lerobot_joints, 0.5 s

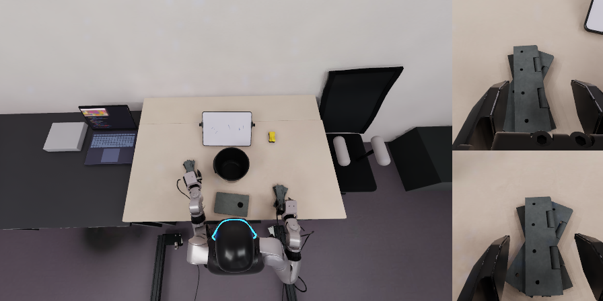R joints 22 -23 -36 -51 39 62 12, 207 -261 69, 85 0 -52, 0 -100 0, 56. L joints -27 3 14 -26 -7 67 13, 365 198 75, 86 22 -46, 26 -96 3, 56. Camera 48 17 1081, 40 0 -92, -4 -100 -1
{"right_j1.pos": 21.9, "right_j2.pos": -23.2, "right_j3.pos": -36.3, "right_j4.pos": -51.0, "right_j5.pos": 38.9, "right_j6.pos": 61.5, "right_j7.pos": 11.9, "right_grip.pos": 65, "left_j1.pos": -26.8, "left_j2.pos": 3.1, "left_j3.pos": 13.8, "left_j4.pos": -25.7, "left_j5.pos": -6.6, "left_j6.pos": 66.7, "left_j7.pos": 13.2, "left_grip.pos": 65}

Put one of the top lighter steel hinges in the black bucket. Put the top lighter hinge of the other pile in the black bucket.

{"right_j1.pos": 23.0, "right_j2.pos": -24.8, "right_j3.pos": -36.9, "right_j4.pos": -51.0, "right_j5.pos": 42.4, "right_j6.pos": 61.9, "right_j7.pos": 9.9, "right_grip.pos": 64, "left_j1.pos": -32.4, "left_j2.pos": 0.4, "left_j3.pos": 16.1, "left_j4.pos": -21.0, "left_j5.pos": -4.5, "left_j6.pos": 71.0, "left_j7.pos": 19.2, "left_grip.pos": 64}
